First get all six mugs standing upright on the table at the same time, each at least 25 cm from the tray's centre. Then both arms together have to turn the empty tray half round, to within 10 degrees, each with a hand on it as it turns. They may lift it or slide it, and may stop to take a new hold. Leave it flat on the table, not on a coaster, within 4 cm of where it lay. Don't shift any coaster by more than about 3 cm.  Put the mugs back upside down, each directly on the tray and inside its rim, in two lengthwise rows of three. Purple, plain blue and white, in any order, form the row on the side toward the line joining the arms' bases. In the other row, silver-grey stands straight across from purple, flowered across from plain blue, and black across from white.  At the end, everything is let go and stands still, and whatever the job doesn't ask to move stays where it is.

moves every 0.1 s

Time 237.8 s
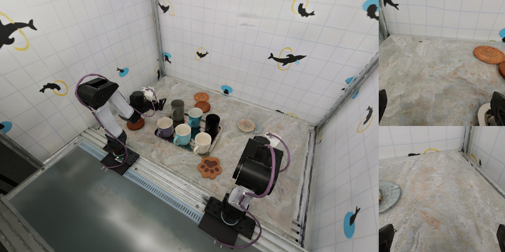C547 R600667374571532563566501425096 L453663459546521586588497453096

R490498507496496502500 L504493498495501503500
R481495513491492503500 L508487496491502505500
R467489523486486505500 L514475495486504509500
R459481532483481506500 L520469494481506512500
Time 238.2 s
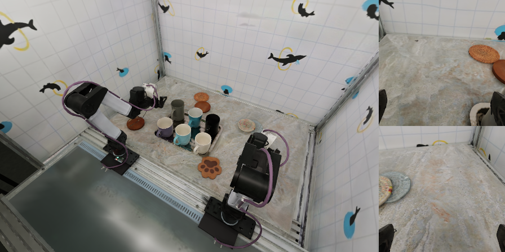C547 R594665378564539566572497431096 L456655459548527583587497451096

R453484533479479507500 L519480490475506517500
R450493529474478508500 L516495484470506521500
R447500525471477509500 L512507479467506523500
R446500522470477509500 L510508478468505524500
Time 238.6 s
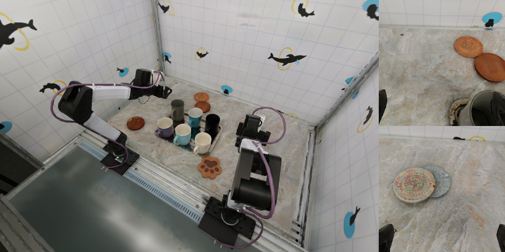C547 R581659389549552570584491447096 L464645458550547573584497445096

R446501522470477508500 L509510478469505525500
R446506520469476508500 L508511477470506525500
R445506518468476508500 L507511477471506525500
R445503517469476508500 L506510477472506525500
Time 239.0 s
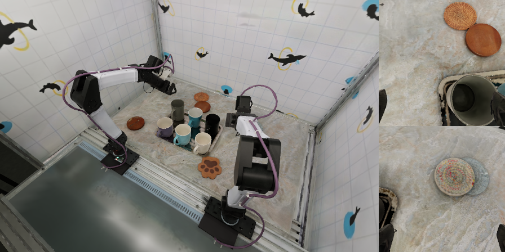C547 R564655402527573562595487473096 L472645455541576551580497440096

R444500517470475508500 L506511476473506525500
R444499515470475507500 L505511474474506525500
R444500513469475507500 L503513474475507525500
R444500511468475507500 L503514474475507526500
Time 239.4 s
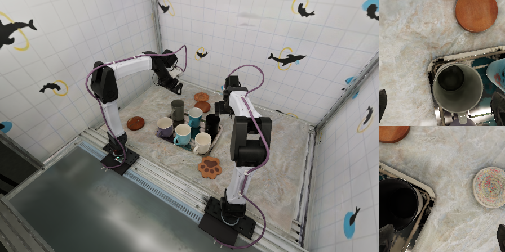C547 R547650414510587549599489499096 L478646452527592528576498435096

R445504507468476507500 L501516474475507526500
R448507501467477506500 L501517473476507526500
R463523487469484504500 L496516474479506523500
R478536476472489503500 L492513475481506520500
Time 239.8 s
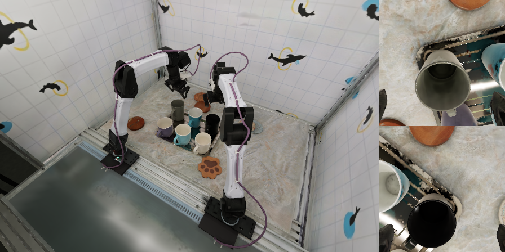C547 R533650424499595532598495520096 L484651449511599509572498431096

R491534466477494502500 L487507478486504515500
R496521475484496501500 L486502482490503511500
R496510483491497501500 L487500484493503508500
R496509486492498501500 L491499487495503506500
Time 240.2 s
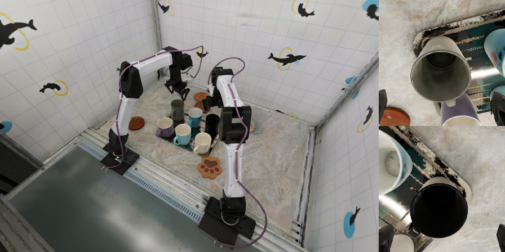C547 R533655420498598522597497523096 L483653447504600503572499430096

R496509488493498502500 L493500489496503505500
R497508488493498502500 L494500490496503505500
R497508489493498501500 L494500492497502504500
R498507492495499501500 L495500495497501503500
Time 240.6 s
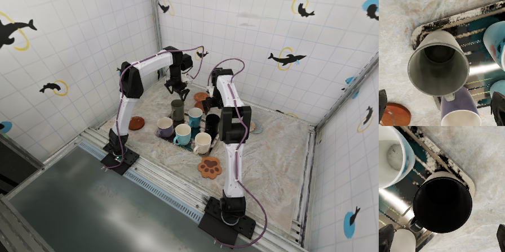C547 R532656418497598518597498524096 L482652445502600501570499429096

R499506495497500500500 L496501497498501502500
R499502499 L498501499
hold
hold
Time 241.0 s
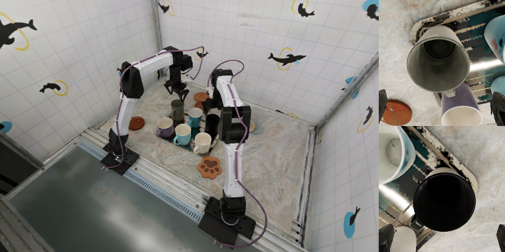C547 R532657417497599515597499524096 L481652444500600499570499428096

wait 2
R499511504 L501512502
R498522507 L502524504
R498534509 L502537505
R498537513 L504541506
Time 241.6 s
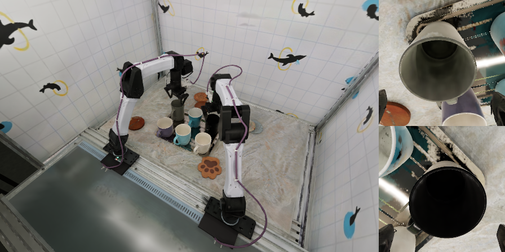C547 R532665414497599510597500525096 L480660443497600495570499428096

R499536515505500500500 L506538508503499497500
R499532517507500501500 L508534509505499496500
R499518518508500501500 L508520509505499495500
R499507517508500501500 L507510509505499495500
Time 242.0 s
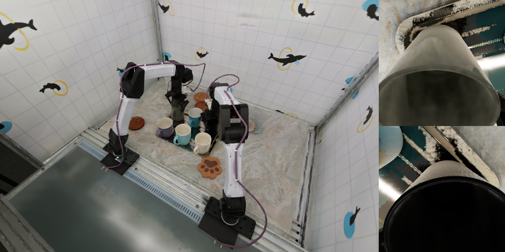C547 R532675415497600509597501525096 L481670443497600495570499428096

R499498516508500500500 L506501508505499496500
R499497513506500500500 L503500506503499497500
R499498510505501500500 L501500504502499498500
R499497509504500500500 L501500503502499498500
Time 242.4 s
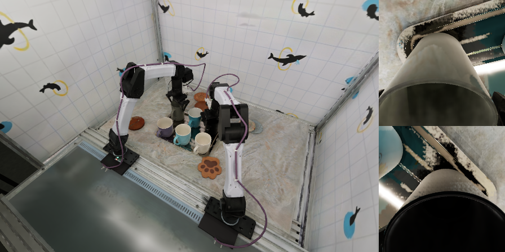C547 R532675417497599512597500525096 L482671445499600497569499428096

R500498507504500500500
R500498505
R500498503 L500496502
R500497501 L500495501
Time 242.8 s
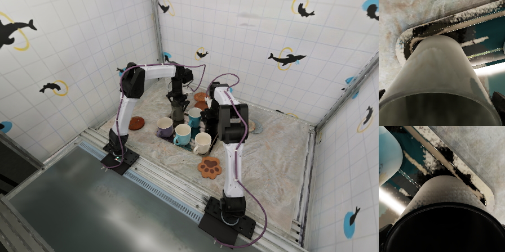C547 R532676418497599514597500525096 L482672445499600498569499428096

R500497500 L500495500
R500498500 L500495500
R500498499 L499495500
R500498499 L500496500
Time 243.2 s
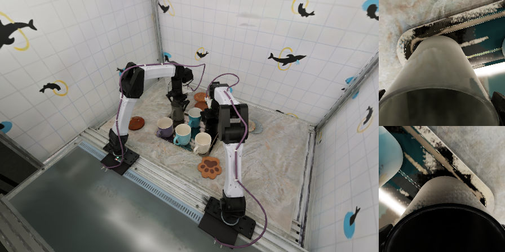C547 R532676418497599515597500525096 L482671445500600498569499428096

R500498499 L499498500
R500497500
R500497500
R501497500
R501497500500501500469 L499500500500500500468
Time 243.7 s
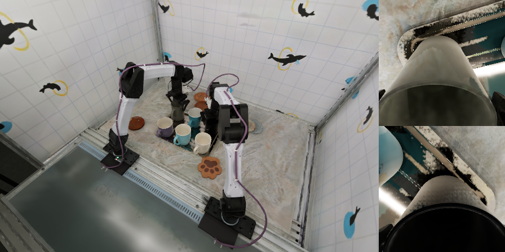C547 R532676418497599514597500525089 L482671445500600499569499428088

R500497500500501500469 L499500500500500500468
R501497500500500500484 L500500499500500500484
R501497500500500500485 L500500499500500500485
R500497500500500500485 L500500499499500500485
R500497501501500500485 L500500499499500500485
R500483502 L500488499
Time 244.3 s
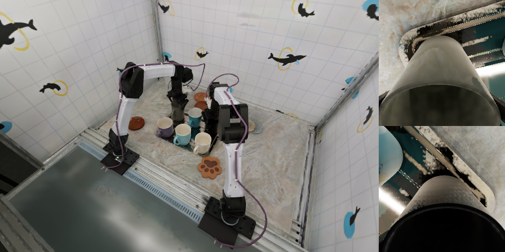C547 R532676418497599514597500525080 L482671445500600499569499428080

R500469501 L500476499
R510459494501501500490 L493464501
R521457487501502500490 L488455504
R539472469498503500490 L468466508500499500490
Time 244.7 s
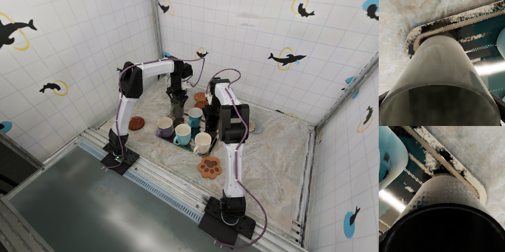C547 R532669418497599515597499525080 L481664446500600499570499428080

R554477458499504500490 L449477509
R563483452500505500490 L437485510500499500490
R562487456502504500490 L435490510
R557491463504502500490 L441493513501502499490
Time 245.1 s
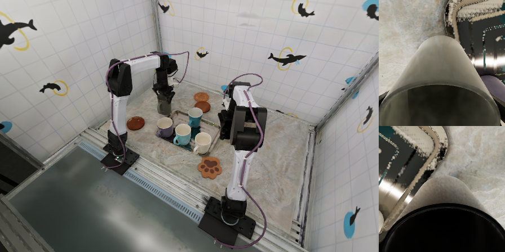C547 R553666400498600509599500515080 L460660448498600496574499433080

R554493467506500500490 L445495516503503498490
R554494467506500500490 L446496518504503498490
R555493466506500500490 L445496518504504498490
R556493466506500500490 L445495519504504498490
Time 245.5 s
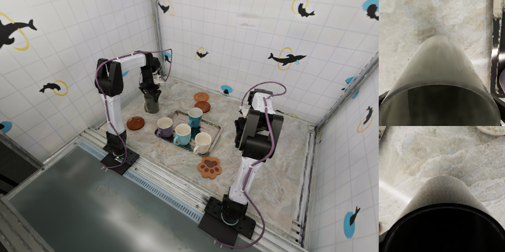C547 R572666387498600509600501509080 L440661452499600496576498435080

R555494465506500500490 L445496519504504499490
R554495464506499500490 L445497518503505499490
R553496463505499500490 L445497517503505499490
R549501466505498499490 L455506514503505500490
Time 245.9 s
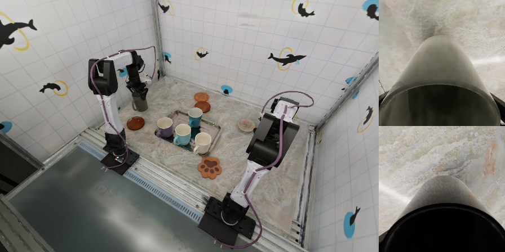C547 R592666374499599511600501502080 L421661457501600497578497437080

R545506469505498499490 L466515512503505500490
R528515481505496500490 L484520508503506500490
R514520493505495500490 L495519508503506500490
R503520501504495500490 L500514509504505500490
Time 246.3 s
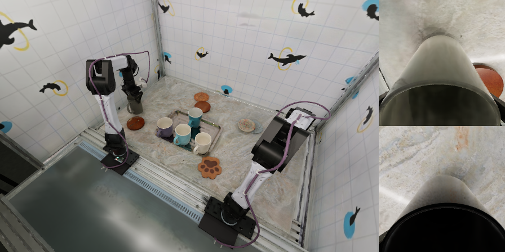C547 R602671366499599511600501501080 L414668457500600496576497435080

R499518506504496500490 L501510510504503500490
R501512507504497500490 L501507509503502500490
R501510507504497500490 L500505508503502500490
R500507506503497501490 L500504507502502500490
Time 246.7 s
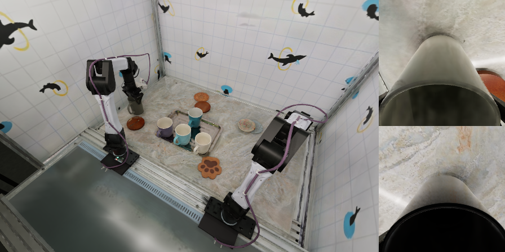C547 R602674366500599513600499502080 L414670458500600498576499435080

R499507505503498501490 L500503506
R498506504502498502490 L500501505
R498506504502498502490 L500501505
R498505503502498502490 L500501505
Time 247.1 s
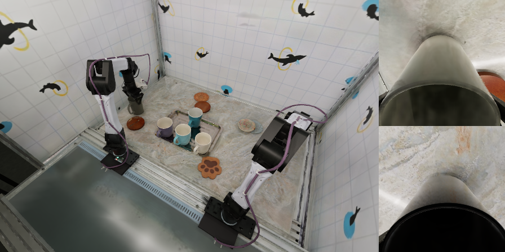C547 R602674367500599514600499503080 L414670458500600499575499434080

R498505503502498502490 L500501504
R498505502 L500501504
R499505501 L500501503
R500504501 L500501503
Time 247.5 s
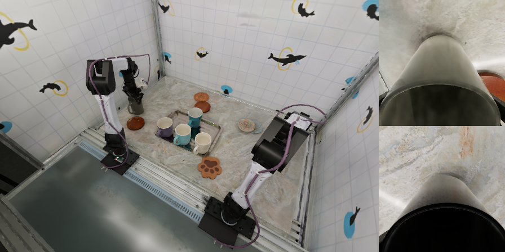C547 R601675368499599516600500504080 L414670458500600499575499433080

R500503500 L500501502
R500502499 L500501502
L500500502
L500499502
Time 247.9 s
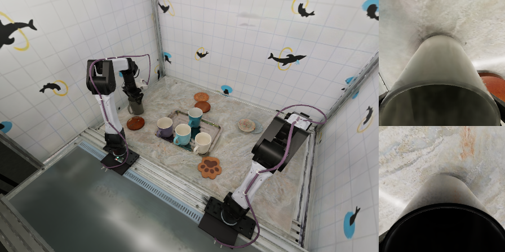C547 R601675368499599516600501505080 L414671458500600499575499433080

L500498502
L500498502
L500498502
hold
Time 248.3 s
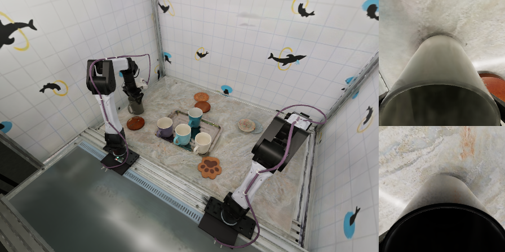C547 R601675368499599516600501505080 L414671459500600499575499433080

hold
hold
hold
R500501500500500500517 L500500499500500500517
